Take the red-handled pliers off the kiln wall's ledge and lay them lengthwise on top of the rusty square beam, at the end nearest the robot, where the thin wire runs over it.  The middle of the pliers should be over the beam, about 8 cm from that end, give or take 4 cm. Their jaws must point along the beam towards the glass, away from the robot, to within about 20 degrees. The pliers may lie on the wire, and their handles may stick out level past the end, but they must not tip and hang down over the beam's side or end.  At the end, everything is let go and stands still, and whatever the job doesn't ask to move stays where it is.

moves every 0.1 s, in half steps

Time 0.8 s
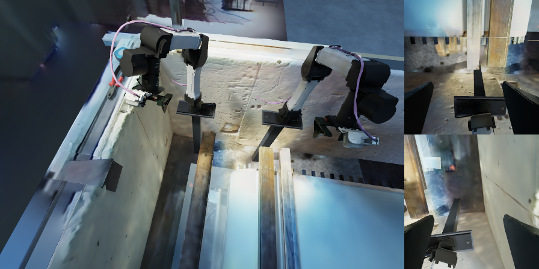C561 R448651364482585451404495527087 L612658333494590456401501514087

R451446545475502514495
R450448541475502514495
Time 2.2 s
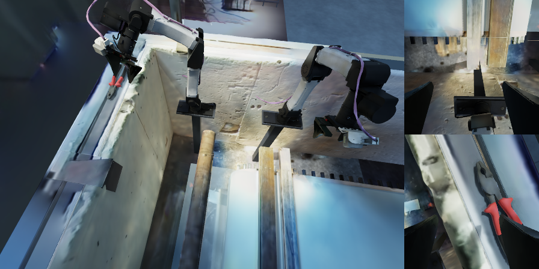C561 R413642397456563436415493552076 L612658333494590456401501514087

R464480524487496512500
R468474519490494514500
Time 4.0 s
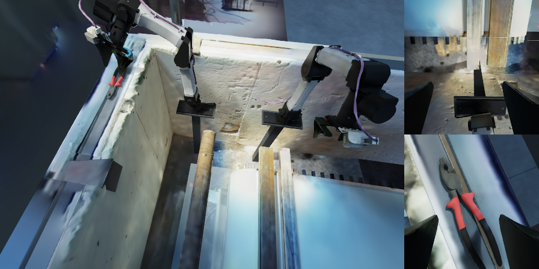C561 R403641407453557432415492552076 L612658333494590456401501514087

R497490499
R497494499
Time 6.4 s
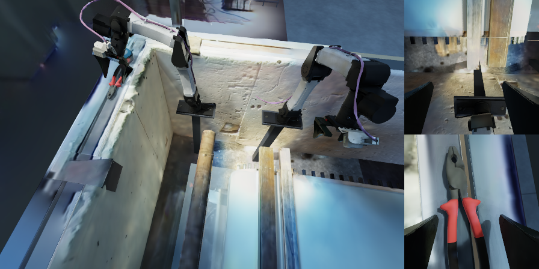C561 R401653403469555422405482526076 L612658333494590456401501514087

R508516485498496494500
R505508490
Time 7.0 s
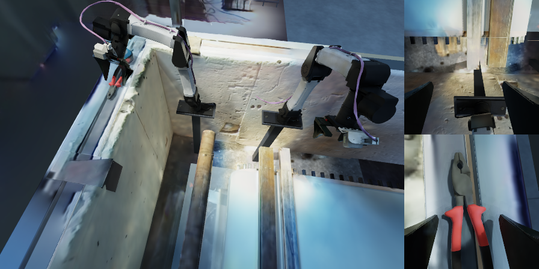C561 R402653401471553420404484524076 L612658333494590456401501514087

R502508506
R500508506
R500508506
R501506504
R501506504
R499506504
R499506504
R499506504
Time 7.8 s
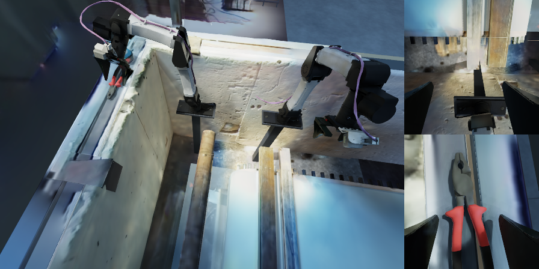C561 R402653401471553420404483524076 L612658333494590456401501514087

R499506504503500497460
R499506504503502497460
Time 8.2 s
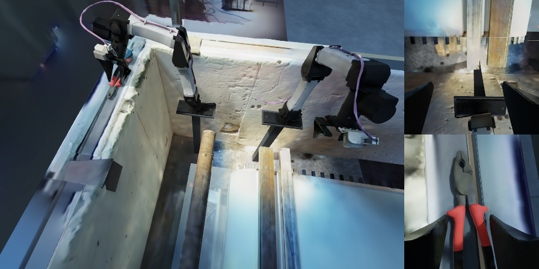C561 R403654401472554421404484524052 L612658333494590456401501514087

R497502503500500500460
R497502503500500500460
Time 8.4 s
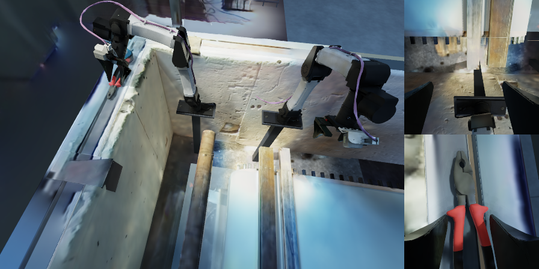C561 R403654401472554421404484524052 L612658333494590456401501514087

R497502503
R497502503
R497502503
R497502503
R497502503
R497502503
R497502503
R497502503
R497502503
R497502503
R497502503
R497502503
R497502503
R497490499500502500490
R498480494500504500490
R505464488500508500490
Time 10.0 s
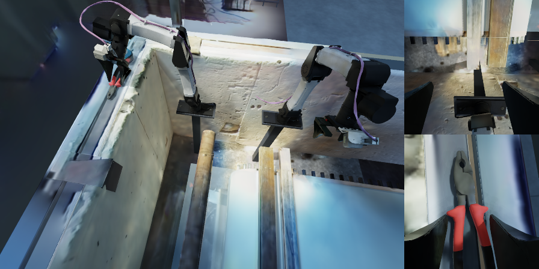C561 R403654401471555422404485524052 L612658333494590456401501514087

R510448480500510500490
R521436474496510501490
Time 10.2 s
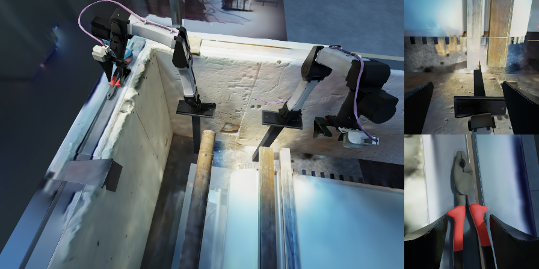C561 R403654401471559425404486526052 L612658333494590456401501514087

R531426467493508504490
R530426469488504508490
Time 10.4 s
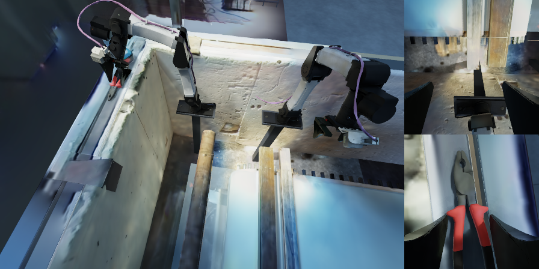C561 R404654399471562427405489528052 L612658333494590456401501514087

R525428473485502513490
R519428479485500518490
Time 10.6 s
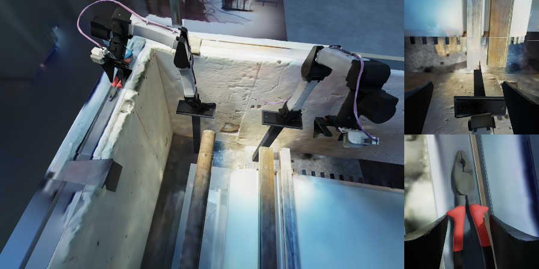C561 R405654399471563428405490530052 L612658333494590456401501514087

R514428479483496518490
R514428477483494520490
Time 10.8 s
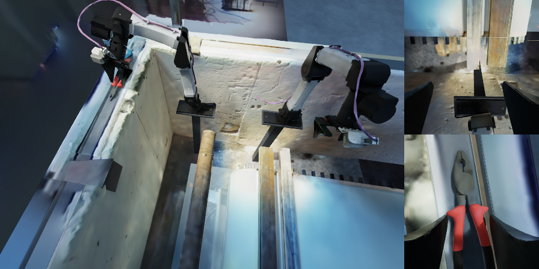C561 R405653400470563429405490530052 L612658333494590456401501514087

R513428475481494521490
R511436475483494518490
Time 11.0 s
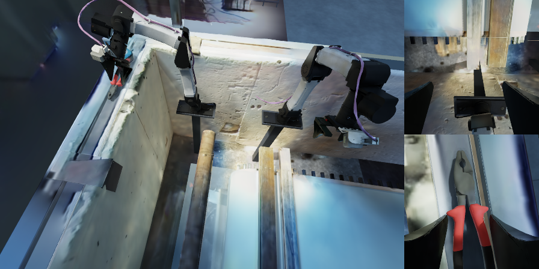C561 R405650399468562428406487531052 L612658333494590456401501514087

R512448477483494514490
R507466481486494509490
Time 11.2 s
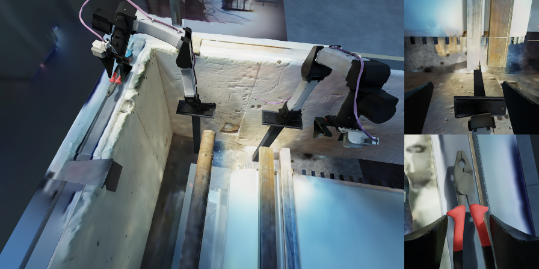C561 R407646398466559426406484530052 L612658333494590456401501514087

R501484485489494504490
R499494490492496501490
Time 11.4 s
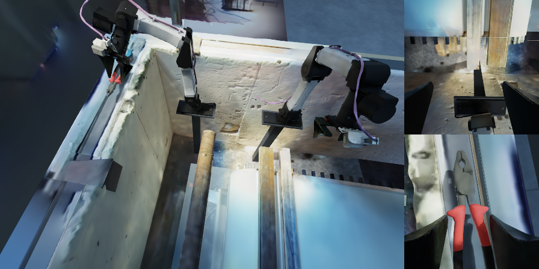C561 R407645397467556424406484529052 L612658333494590456401501514087

R496498495
R496502499
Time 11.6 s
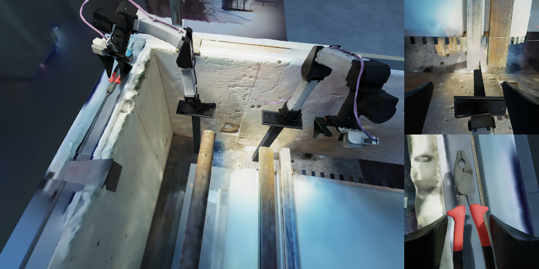C561 R407644396467555423406484529052 L612658333494590456401501514087

R496504501
R495506504
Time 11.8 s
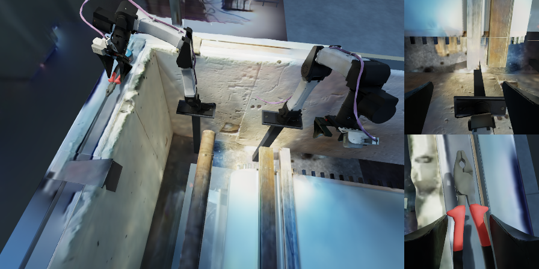C561 R407644396467555423406484529052 L612658333494590456401501514087

R497506503
R496506501
R496506501
R496506501
R499506503
R498506501
R507504483
R518504465
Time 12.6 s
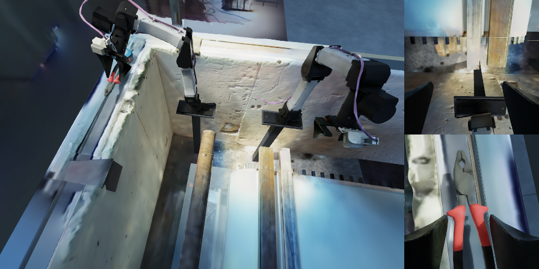C561 R406644395466554423406482528052 L612658333494590456401501514087

R537506446
R558502437501504491490
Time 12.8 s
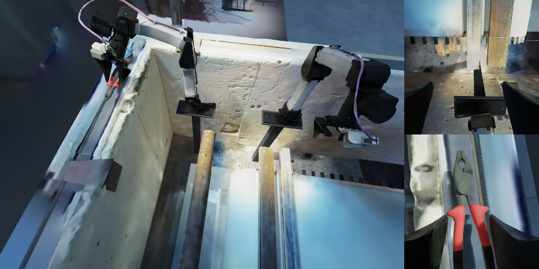C561 R407645390468554422405482526052 L612658333494590456401501514087

R568494436502506493490
R568496438501508491490
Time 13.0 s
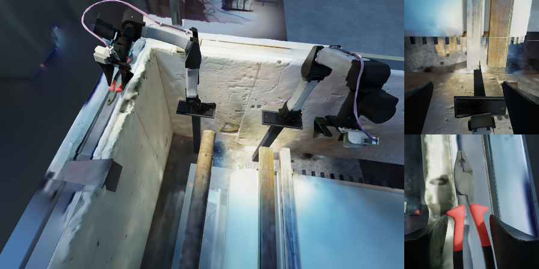C561 R412643383469553421405481525052 L612658333494590456401501514087

R565506441501510489490
R562514445503512489490
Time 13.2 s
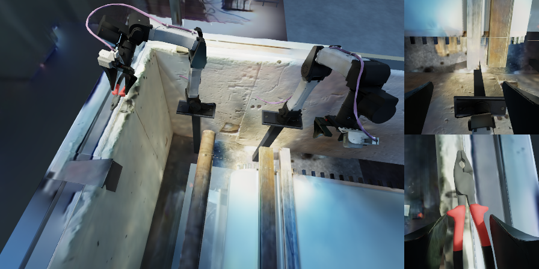C561 R417643377470552420405481524052 L612658333494590456401501514087

R561518449505514488490
R562516451505514490490
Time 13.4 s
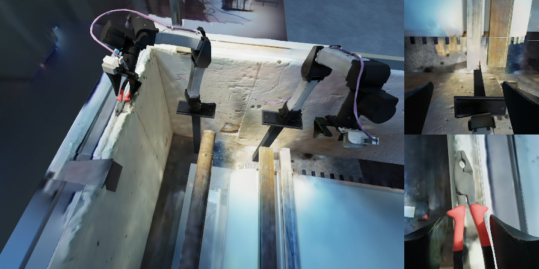C561 R422643371471553420404482523052 L612658333494590456401501514087

R561516455506516492490
R558518458506516492490
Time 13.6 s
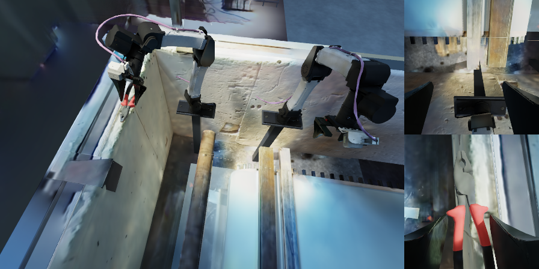C561 R428644365473553420404483522052 L612658333494590456401501514087

R557520463504518492490
R554520464505520494490
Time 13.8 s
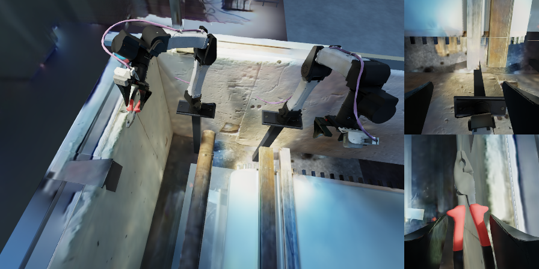C561 R434645360474553420403485521052 L612658333494590456401501514087

R555522468505520496490
R554520470505520496490
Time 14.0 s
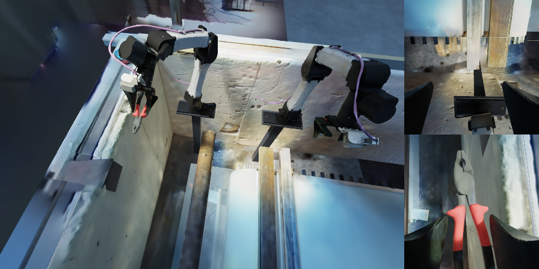C561 R440646355475554420403486520052 L612658333494590456401501514087

R551522475504522499490
R549522476504522499490
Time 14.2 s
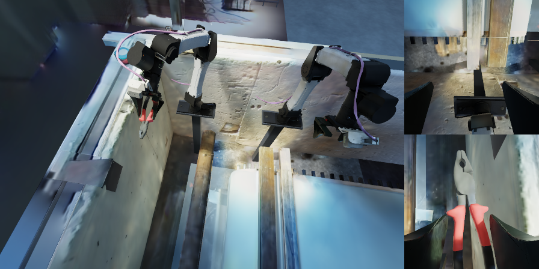C561 R446647351476555420403487519052 L612658333494590456401501514087

R550524478504522501490
R548522478503524501490
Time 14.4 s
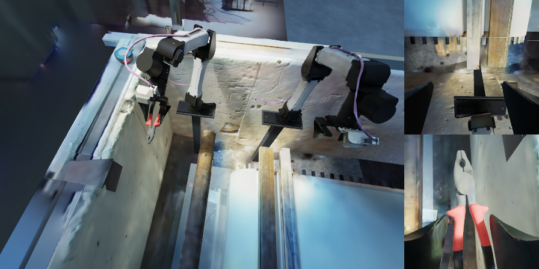C561 R453649347478556420403487518052 L612658333494590456401501514087

R547522483501524502490
R546522485501524502490
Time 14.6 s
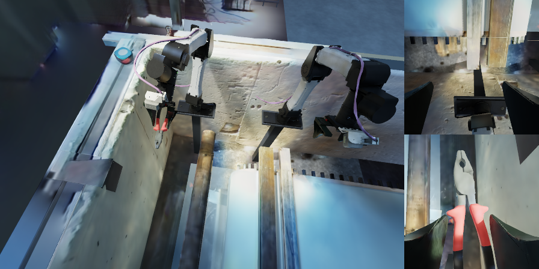C561 R460651343479556420402488518052 L612658333494590456401501514087

R544520488501526504490
R544520488499526504490
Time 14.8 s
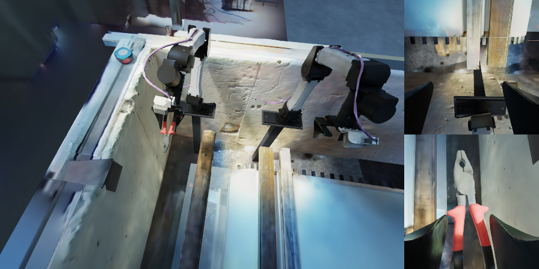C561 R467653341479557421402488517052 L612658333494590456401501514087

R543522489497526505490
R541526489499526504490
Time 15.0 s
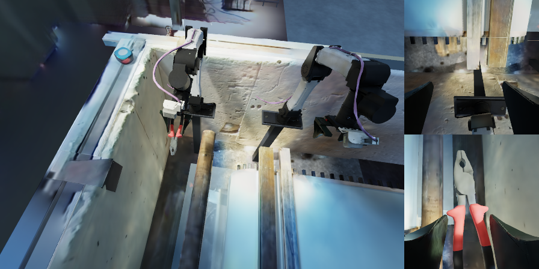C561 R473655339479557421402489517052 L612658333494590456401501514087

R539528490499526504490
R540528487497526505490
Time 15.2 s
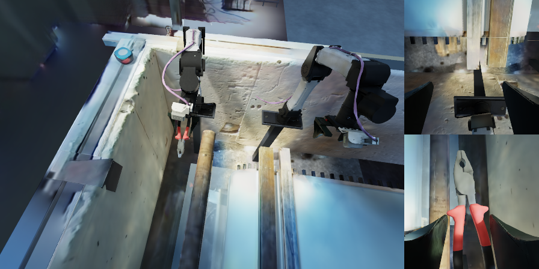C561 R480656337479557420402489518052 L612658333494590456401501514087

R540534487500526506490
R541538489500524506490
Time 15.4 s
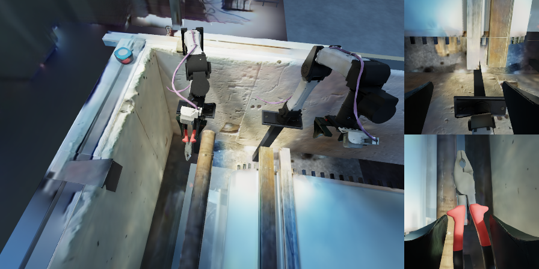C561 R486659335480557421402490517052 L612658333494590456401501514087

R541536489498524507490
R541534489498524507490
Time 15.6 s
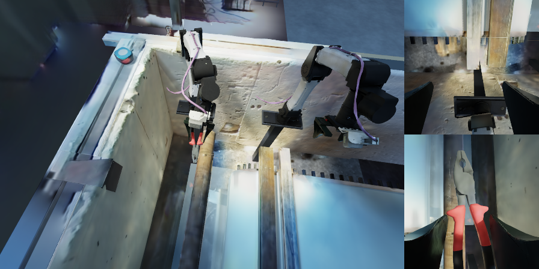C561 R493662334480558421402490517052 L612658333494590456401501514087

R541536491496524508490
R539536492496526508490
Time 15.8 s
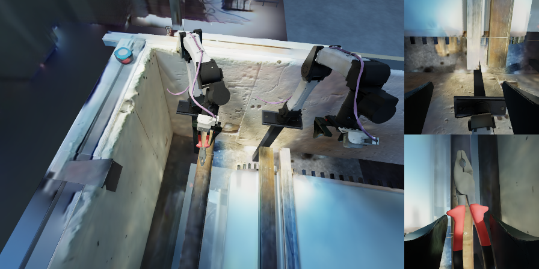C561 R500665333480559421402490517052 L612658333494590456401501514087

R541536495494526508490
R541534495494524508490
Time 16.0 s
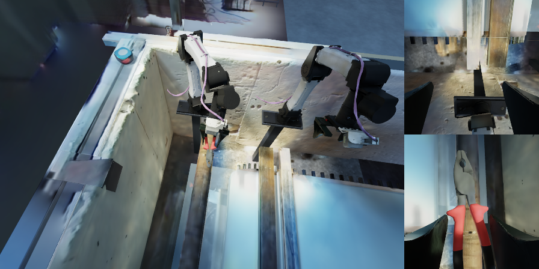C561 R506668332480559422402490518052 L612658333494590456401501514087

R541534495492524509490
R539534496492524509490
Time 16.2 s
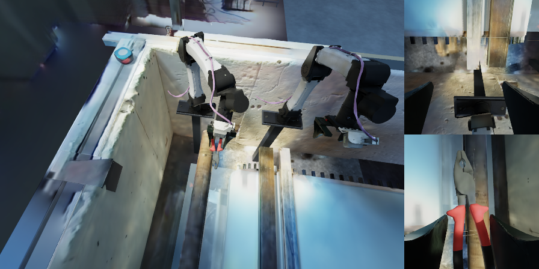C561 R513672332480560423402490518052 L612658333494590456401501514087

R539534498490524507490
R539530498490522507490
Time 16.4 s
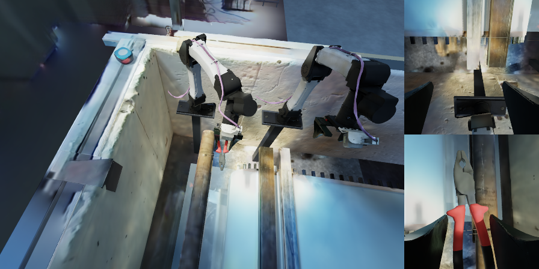C561 R519675332480561423402491518052 L612658333494590456401501514087

R541528497488522508490
R541528497488522508490
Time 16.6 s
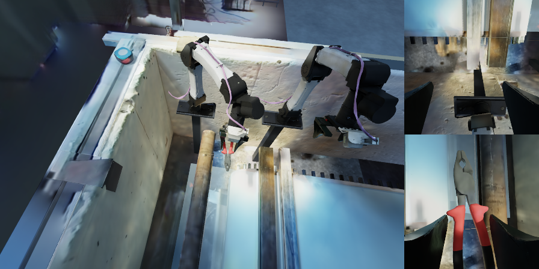C561 R525680333480562424402490518052 L612658333494590456401501514087

R543524497486522509490
R544516494483520507490
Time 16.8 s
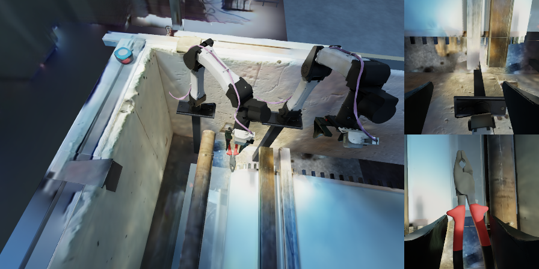C561 R531685334479563425402489518052 L612658333494590456401501514087

R546508492481520506490
R546504492478520505490
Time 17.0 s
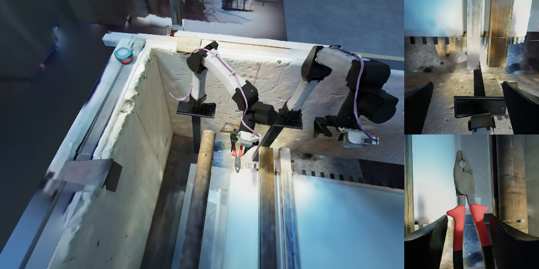C561 R537689334479563426402489519052 L612658333494590456401501514087

R546504492478520505490
R546506494479518507490
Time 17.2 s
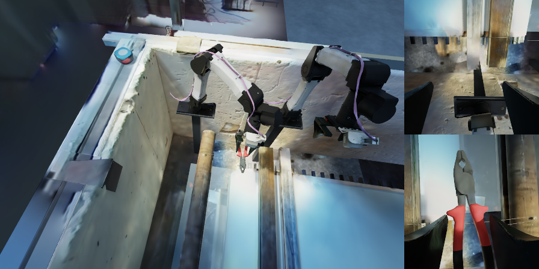C561 R543693335478563426402490519052 L612658333494590456401501514087

R546508492479518507490
R546510494479518507490
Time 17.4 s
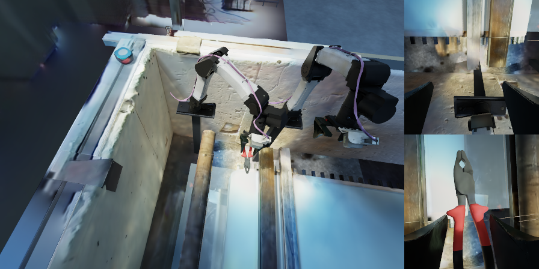C561 R549697336478564426403489520052 L612658333494590456401501514087

R546510494479516507490
R546510494477516505490
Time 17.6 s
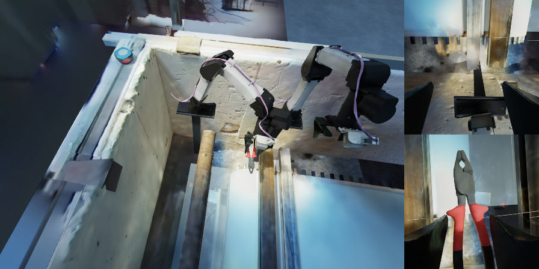C561 R555701337478564427403489520052 L612658333494590456401501514087

R546512494477514505490
R546514494477514505490
